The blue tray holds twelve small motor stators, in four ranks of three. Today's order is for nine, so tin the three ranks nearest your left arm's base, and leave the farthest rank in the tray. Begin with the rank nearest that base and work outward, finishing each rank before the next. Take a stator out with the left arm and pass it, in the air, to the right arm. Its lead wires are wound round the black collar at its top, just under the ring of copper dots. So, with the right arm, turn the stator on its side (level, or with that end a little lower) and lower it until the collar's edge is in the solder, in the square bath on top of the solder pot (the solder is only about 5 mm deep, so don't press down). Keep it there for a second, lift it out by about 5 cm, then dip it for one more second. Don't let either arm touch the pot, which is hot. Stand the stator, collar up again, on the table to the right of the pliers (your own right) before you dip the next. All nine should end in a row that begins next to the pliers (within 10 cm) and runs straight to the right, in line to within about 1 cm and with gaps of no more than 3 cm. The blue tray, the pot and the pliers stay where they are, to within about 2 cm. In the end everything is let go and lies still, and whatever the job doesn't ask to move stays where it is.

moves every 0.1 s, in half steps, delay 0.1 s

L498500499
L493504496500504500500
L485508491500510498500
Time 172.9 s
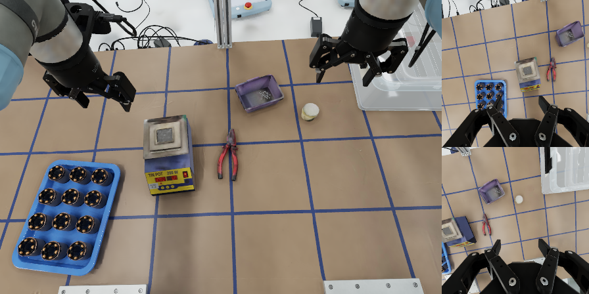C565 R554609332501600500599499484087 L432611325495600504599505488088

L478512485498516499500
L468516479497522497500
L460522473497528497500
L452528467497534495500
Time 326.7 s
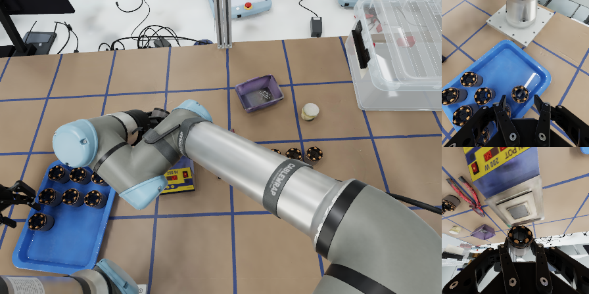C565 R447651343520575563404501529050 L348678279524593471422500438070

R502540500
R502546500
R502550500
R502552500
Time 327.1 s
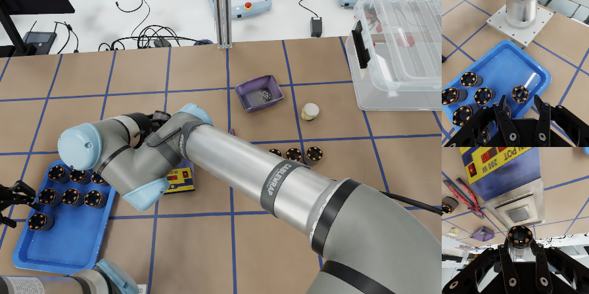C565 R447655343520575563404501529050 L348678279524593471422500438070

R502544500
R502538500
R502532500
R502526501
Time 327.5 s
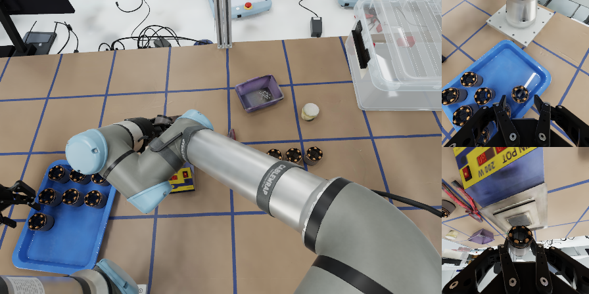C565 R447660343520575563404501529050 L348678279524593471422500438070

R502522501
R502518501
R502514501
R502510501
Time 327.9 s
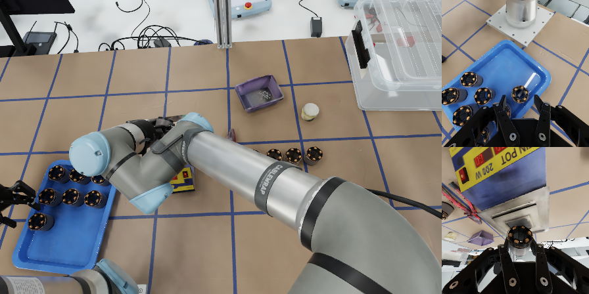C565 R447662343520575563404501529050 L348678279524593471422500438070

R502508500
R502506500
R502504500
hold
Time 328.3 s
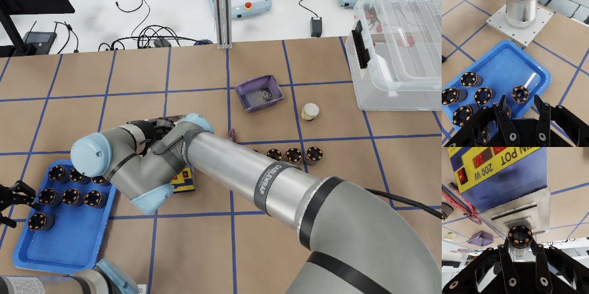C565 R447663343520575563404501529050 L348678279524593471422500438070

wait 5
R500494500
R500488500
R500476500
R500464500
R499452502
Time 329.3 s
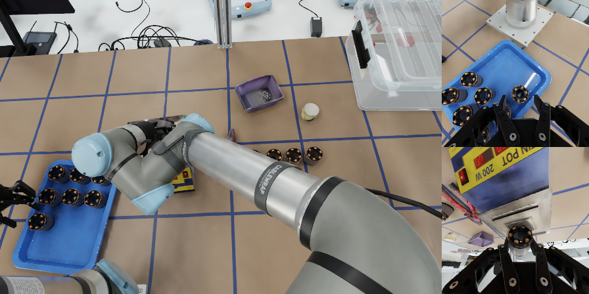C565 R448663343520576562404501529050 L348678279524593471422500438070

R499448502
R498446500
R500444500
R500444500
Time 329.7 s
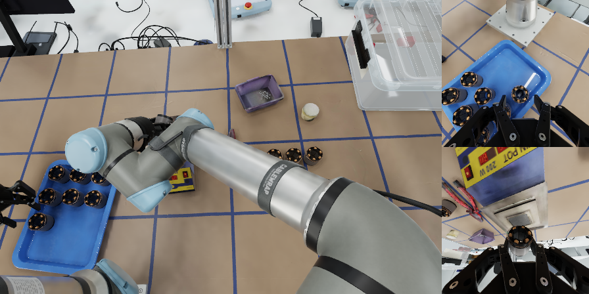C565 R448658343520576562404501529050 L348678279524593471422500438070

R500452500
R498460500
R498468500
R498484500
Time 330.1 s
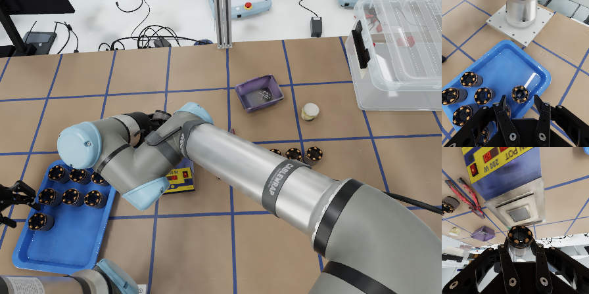C565 R448652343520576562404501529050 L348678279524593471422500438070

R498498500
R498514500
R498528500
R500540500
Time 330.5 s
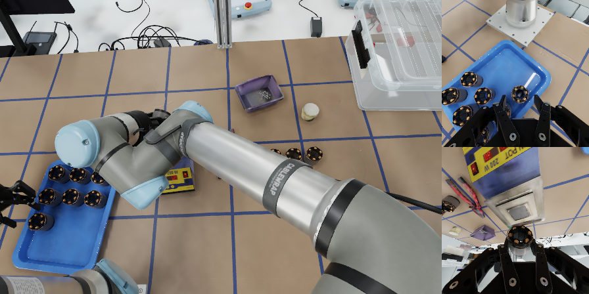C565 R448652343520575563404500529050 L348678279524593471422500438070

R500548500
R500550500
R500546500
R500540500
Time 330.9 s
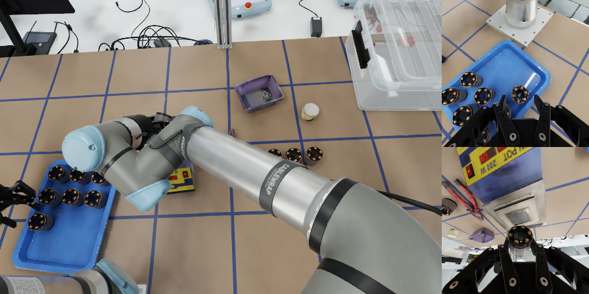C565 R448658343520575563404500529050 L348678279524593471422500438070

R500536500
R500528500
R500522500
R500516500
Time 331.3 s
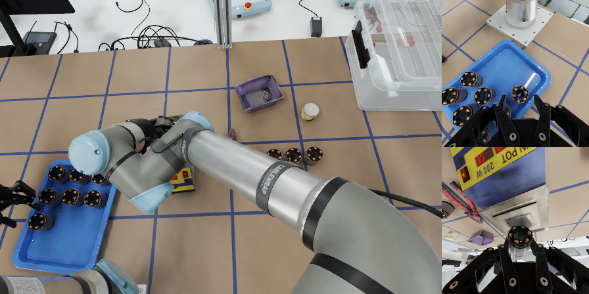C565 R448661343520575563404500529050 L348678279524593471422500438070

R500512500
R500508500
R500506500
hold
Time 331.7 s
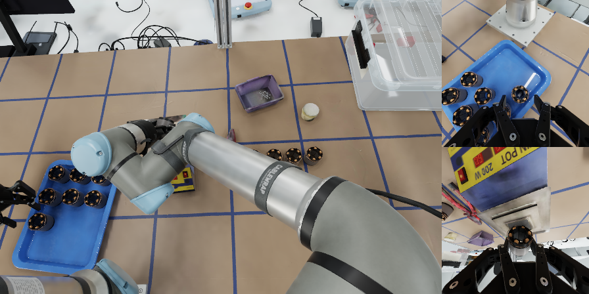C565 R448663343520575563404500529050 L348678279524593471422500438070

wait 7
R500494500
R500488500
R500478500
R500470500
R500462500485500506490
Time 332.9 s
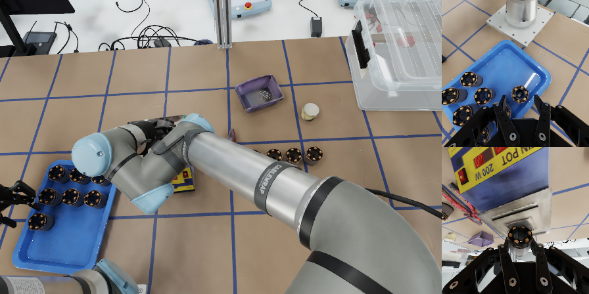C565 R448663343520576562404501529050 L348678279524593471422500438070

R500460498472500511490
R499462496458500515490
R499462496449500517490
R497462495443500518490
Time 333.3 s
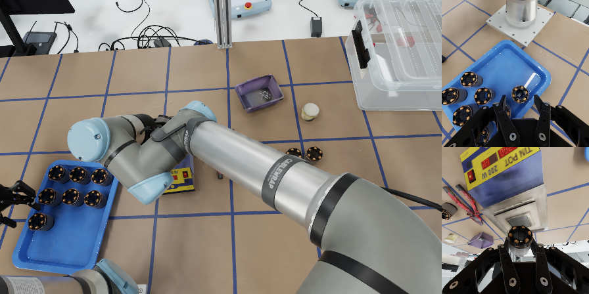C565 R448659343517584552404501529050 L348678279524593471422500438070

R497462495441500519490
R499460494441500519490
R499460494441500519490
R499460494439500519490
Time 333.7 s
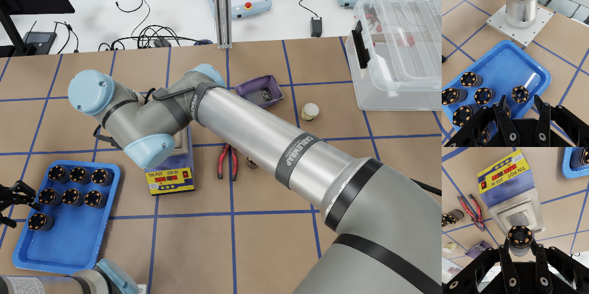C565 R447656343511594533404501529050 L348678279524593471422500438070

R499464494439500519490
R499464494439502519490
R498464492439502519490
R499472494454502516490
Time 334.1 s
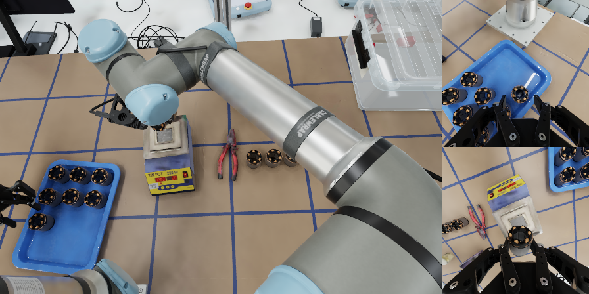C565 R447651342502600505404501529050 L348678279524593471422500438070

R499480496468500510490
R500488498483500506490
R500492498491500504490
R500496498
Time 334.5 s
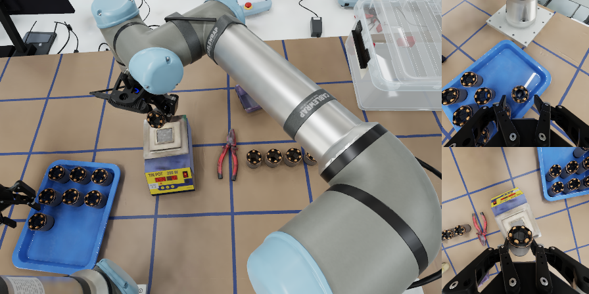C565 R447649342498600493404500529050 L348678279524593471422500438070

hold
hold
R507502504498502500490
R533510516496506501490
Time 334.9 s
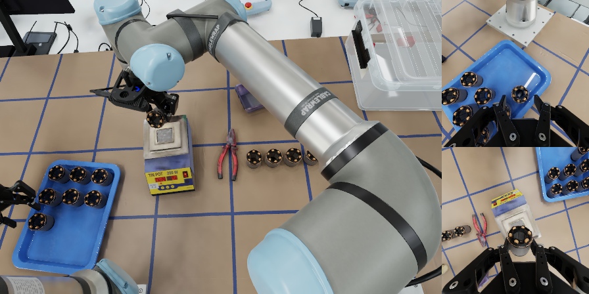C565 R447649341497600491404500529050 L348678279524593471422500438070

R572524531490516502490
R621540548483526506490
R672552560474536513490
R719564567469548518490
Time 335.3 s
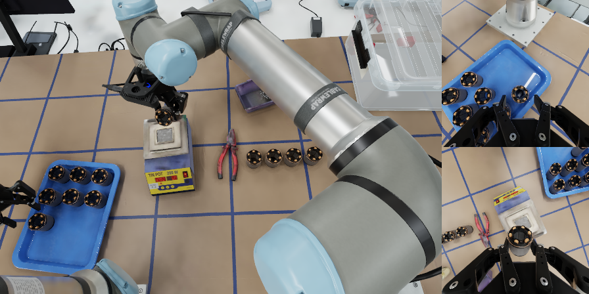C565 R457653346495599486407500536050 L348678279524593471422500438070

R761574562463558524490
R711558544472548519490
R732562530469554524490
R751564513469562531490
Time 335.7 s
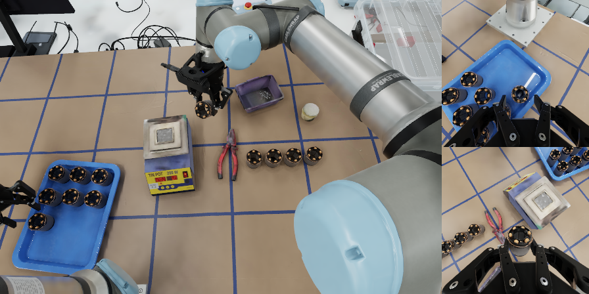C565 R485661353482595475417499555050 L348678279524593471422500438070

R703550505475552525490
R728554490473562532490
R742554470472570538490
R695542472479558530490
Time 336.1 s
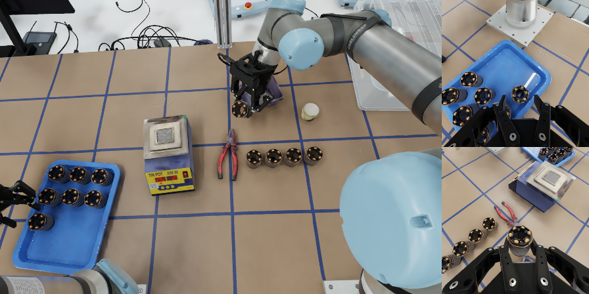C565 R512668354464588470433498574050 L348678279524593471422500438070

R709542454478568536490
R711538437480576542490
R719538418479586549490
R717534404482594552490
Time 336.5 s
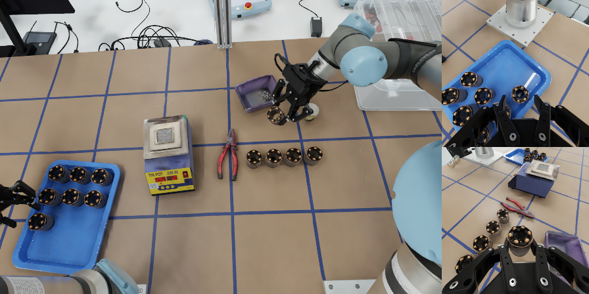C565 R538673348442578476458497591050 L348678279524593471422500438070

R699526396486596553490
R674520396490594552490
R644512402495590547490
R618508413498582542490
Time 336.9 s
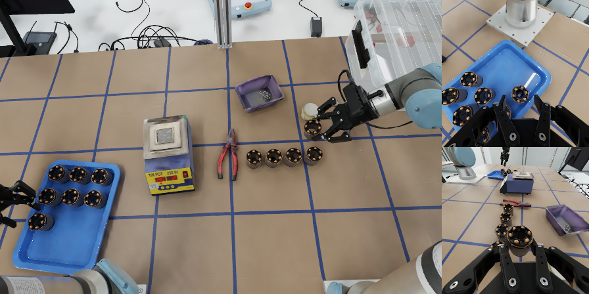C565 R560676338423563496493497600050 L348678279524593471422500438070

R593504425501570535490
R569502439501558529490
R547500455501542520490
R528500470501526512490
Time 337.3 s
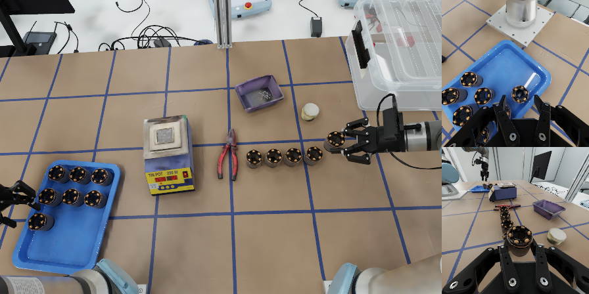C565 R573676328416549523526500596050 L348678279524593471422500438070

R514500482500514506490
R506500490501506504490
R500500494
R499500496
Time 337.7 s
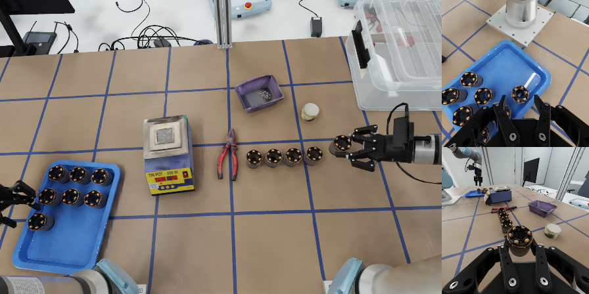C565 R575676326416547528532500595050 L348678279524593471422500438070

R497502495
R497502497
hold
hold
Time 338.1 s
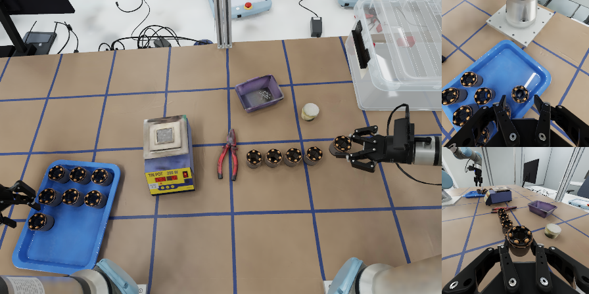C565 R575676326416546528532500595050 L348678279524593471422500438070

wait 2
R500506500
R500512500
R500522500 L501508498
R500532500 L503516497
R500538500 L503524495
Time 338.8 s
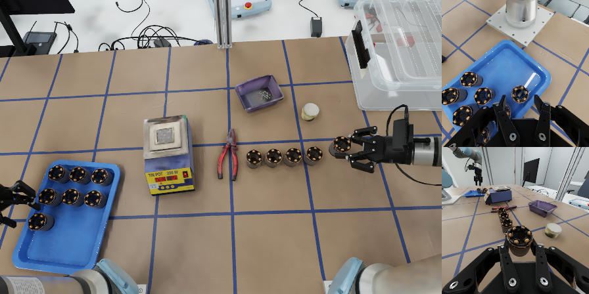C565 R575677326416547529532500595050 L348678279524593471422500438070

R500542500 L504528493
R500544500 L504530493
R500544500 L504530491
R500544500 L502530491
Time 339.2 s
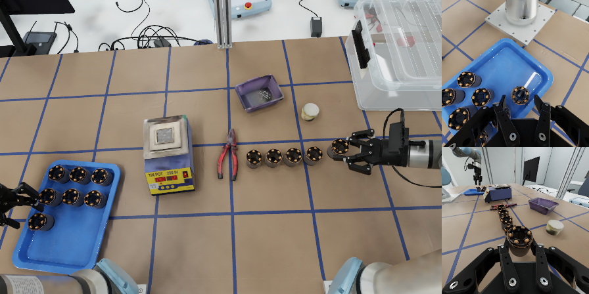C565 R575682326416547528532500595050 L349681279524593471422500438070

R500546498 L502530491
R500546498 L502530491
R500546498 L502530491
R500542500 L502526493
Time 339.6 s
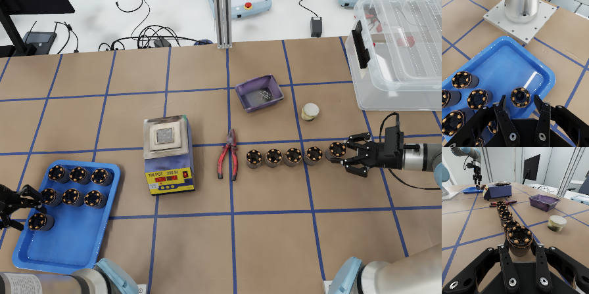C565 R575688326416547528532500595050 L349685278524593471422500438070

R500538500 L502522493
R500530500 L501516496
R500524500 L501510496
R500516500 L501506496500500500460
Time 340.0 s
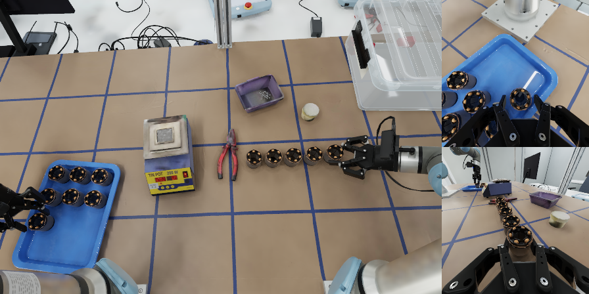C565 R575692326416547528532500595050 L350687277524593471422500438070

R500512500 L501504498500500500460
R500508500 L500504498500500500460
R498506500
R500504500500500500522 L500502498500500500460
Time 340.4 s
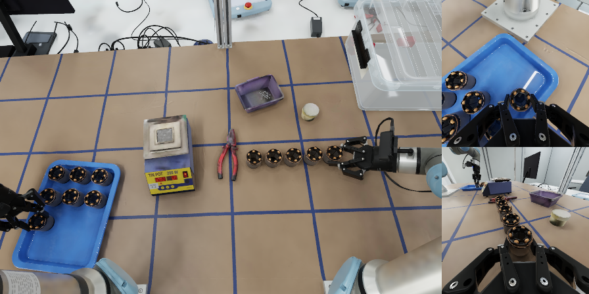C565 R575693326416547528532500595050 L350688277524593471422500438052

R500502500500500500522 L500502500500500500460
R500502498498500500522 L500496500500500500460
R500500498498500500522 L500492500500500500460
R500496498498500500521 L500482500
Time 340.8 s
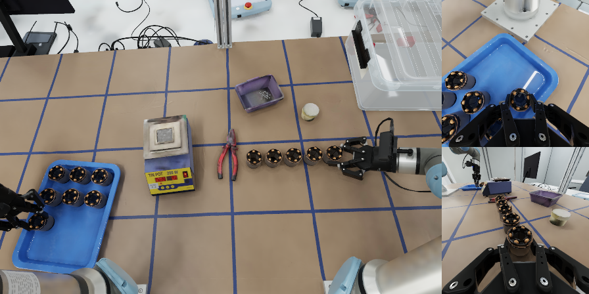C565 R575693326416547528532500595067 L349688277523593471422500438050

R500490498500500500505 L500472500
R504480499 L500464500
R506468500 L498460500
R508462500 L498460500
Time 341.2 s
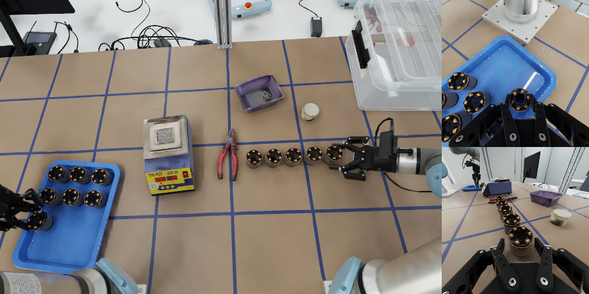C565 R575692325416547528532501595072 L350685277524593471422500438050

R510458500 L498458500
R510456500 L498458500
R510454500 L498458500
R510454500 L499458502
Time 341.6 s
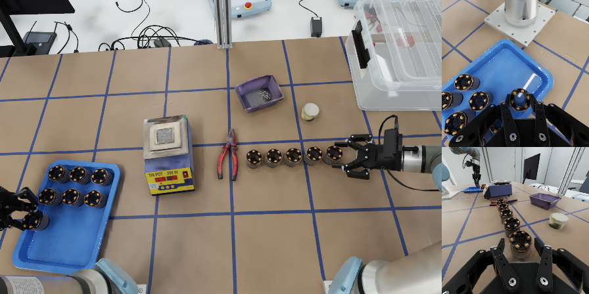C565 R576688325416547528532500595072 L350680277524593471422501438050

R510452500 L499458502
R512452499 L499458502
R512452499 L499458502
R510458500 L498458500
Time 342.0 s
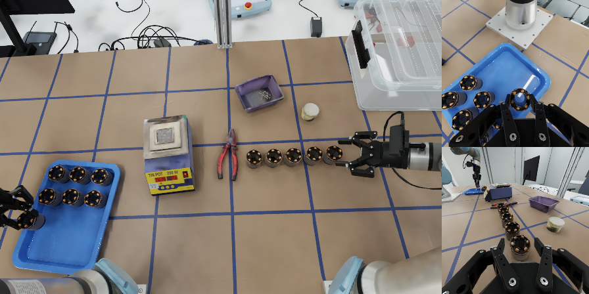C565 R577683325416547528532500595072 L350676277524593471422501438050

R510462500 L498460500
R508474500 L500468500
R506482500 L500478500
R504488501 L498486500
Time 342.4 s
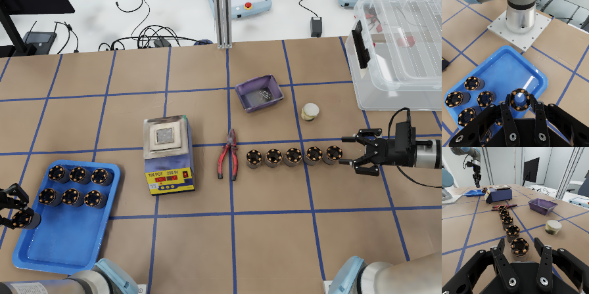C565 R578678325416547528532500595072 L350672277524593471422501438050

R504492501 L499490502
R502496501 L499494502
R502496501 L499494502
L499496502
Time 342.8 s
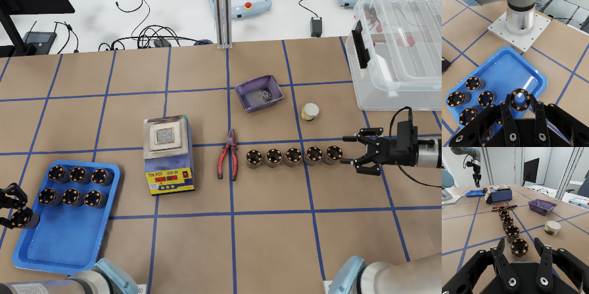C565 R578678325416547528532500595072 L350671277524593471422501438050

hold
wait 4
L509500502500498500490
L532494511501490498490
L568484524504478493490
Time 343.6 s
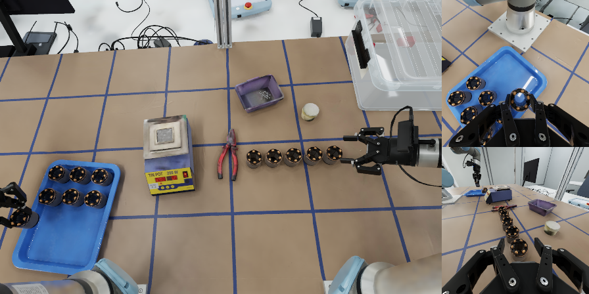C565 R578677325416547528532500595072 L350670277523593471422500438050

L615472537507466486490
L659456551507452480490
L698440559506440474490
L730424564502430467490
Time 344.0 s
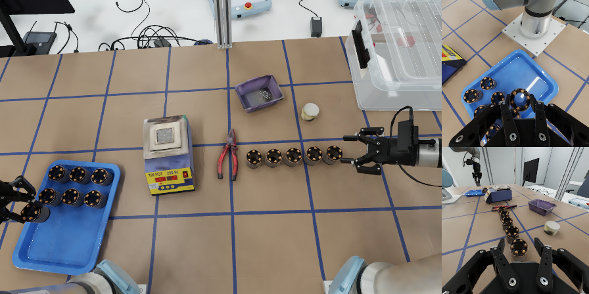C565 R578677325416547528532500595072 L364667282533592478433506426050

L753410562497422462490
L701426546496438468490
L708418541491436463490
L711410534485434458490
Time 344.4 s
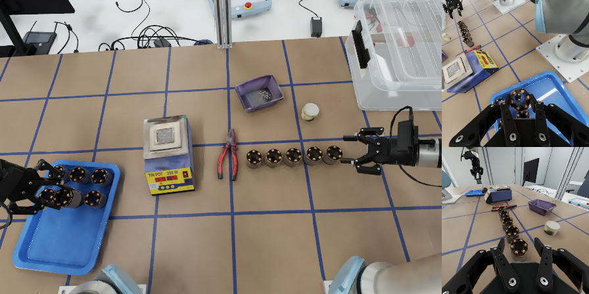C565 R578677325416547528532500595072 L391657289550586490458514410050

L724396528480430453490
L726388522475430451490
L712388515473434449490
L688396509472442453490
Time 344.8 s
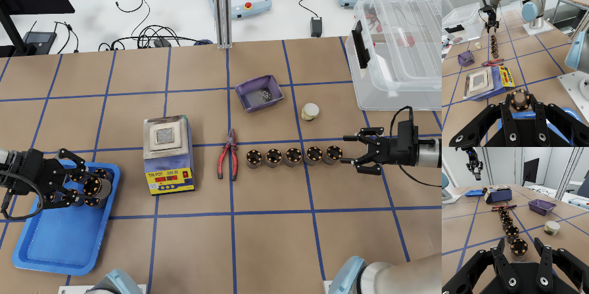C565 R578677325416547528532500595072 L414646293565576499484512402050

L653412503475452459490
L612434501480464470490
L572458500486478479490
L541476500491488488490
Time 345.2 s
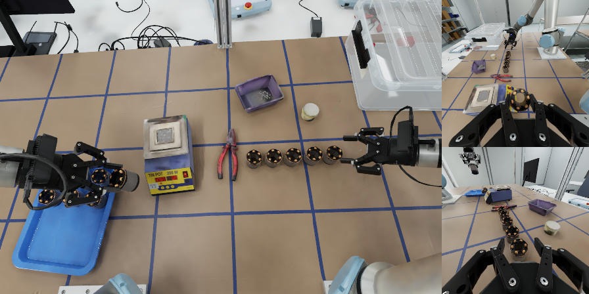C565 R578677325416547528532500595072 L433635293576565507506503400050

L520488499496494493490
L510494500
L504498499
hold
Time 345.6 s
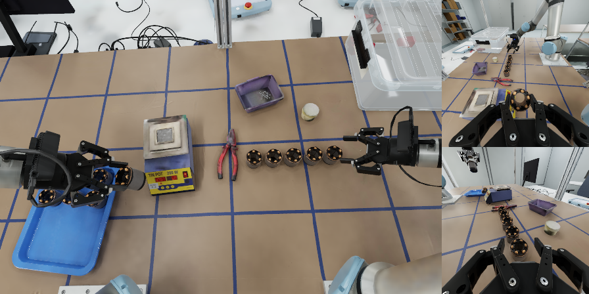C565 R578677325416547528532500595072 L437633293578562508510500401050

hold
R496500501498500499500
R481498505495494497500
R455494511492488492500
R424488517486480487500
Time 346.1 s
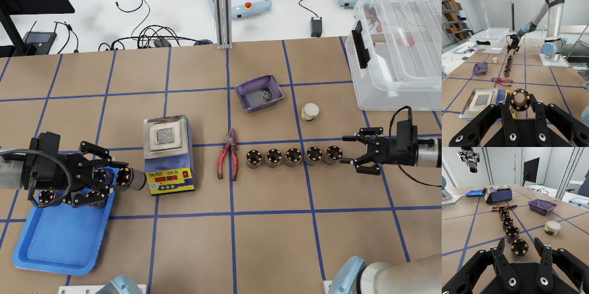C565 R576677325416547527531501595072 L437633293579561508510500401050

R393482525483472482500
R356474528479466474500
R324464530478462468500
R290452526478460462500
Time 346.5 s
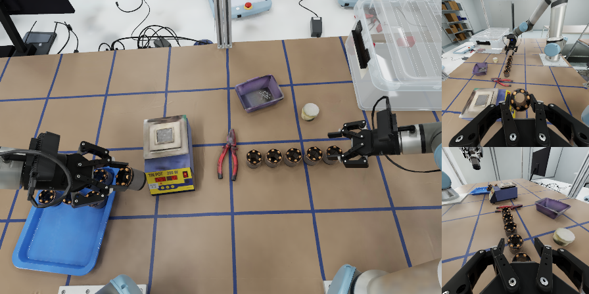C565 R565676327417554515521506597072 L437633293579561508510500401050

R259438519482458459500
R307448511487468466500
R286436502493470465500
R262424488497472464500
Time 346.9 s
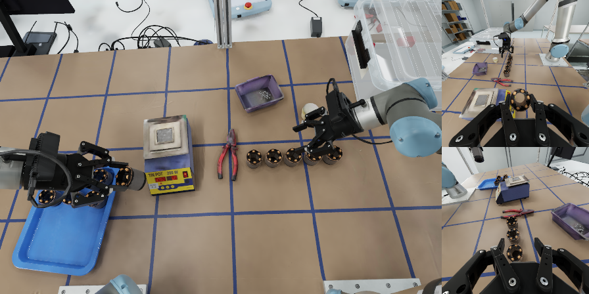C565 R540670330426567496506512599072 L437633293579561508510500401050

R307436487499480471500
R276420470503480470500
R253404451507482471500
R299420456509486479500
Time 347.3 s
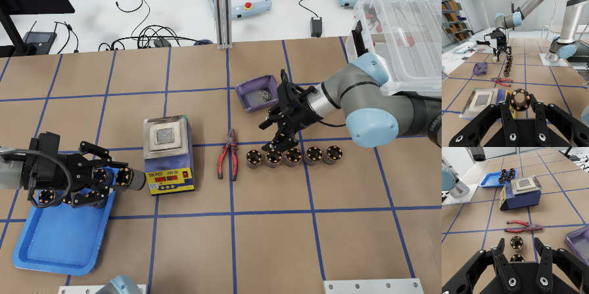C565 R514662328436576488498514599072 L437633293579561508510500401050

R273404435512486481500
R261392411514488482500
R310410424511492487500
R297398405514492488500
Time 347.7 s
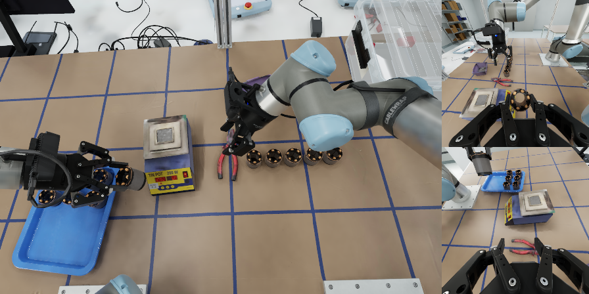C565 R487652321444582488493510599072 L437633293578561508510500401050

R297392390515494492500
R341414410513496495500
R342410397512496499500
R356412396513498501500
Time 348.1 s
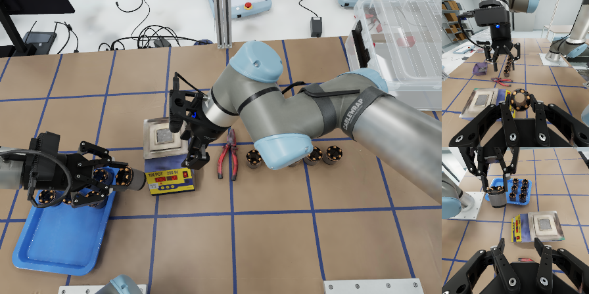C565 R464640309448585490491506599072 L437633293578561508510500401050

R370418401511498501500
R397432419509498502500
R430452443
R459468467
